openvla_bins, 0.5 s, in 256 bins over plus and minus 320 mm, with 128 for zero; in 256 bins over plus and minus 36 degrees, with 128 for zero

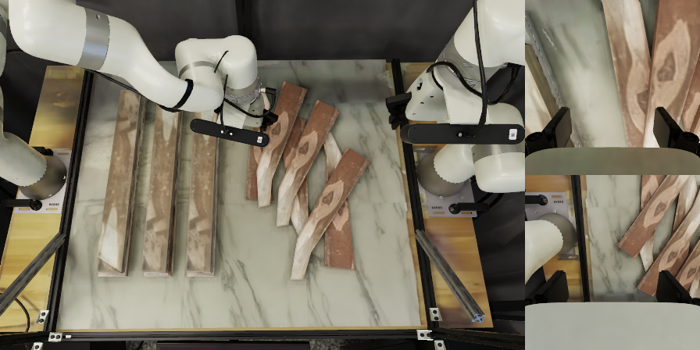R 302 -100 732, 0 34 94, -100 -1 0, 88. L -44 -126 976, 2 35 94, 97 23 -10, 86. Camera 954, -1 -34 -94

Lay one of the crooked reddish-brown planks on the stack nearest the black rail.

128 128 128 128 128 128 254 162 120 141 127 132 139 249
